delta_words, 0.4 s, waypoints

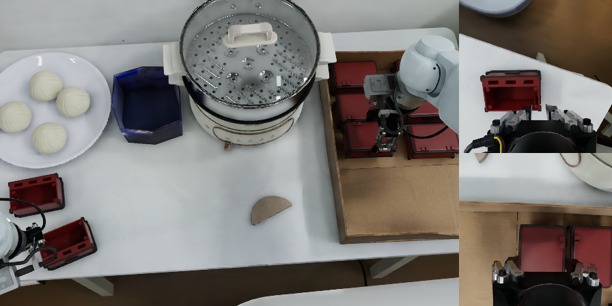R 315 1027 473, -9 100 0, -4 0 100, 73. L -397 1014 231, -8 98 20, -91 0 -40, 25. Camera 1094, 0 92 39, 100 0 0

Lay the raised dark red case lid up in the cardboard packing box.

R left 1 down 28 near 1 tipaway 0 close 41 L left 2 down 35 away 1 tipaway 0 open 1
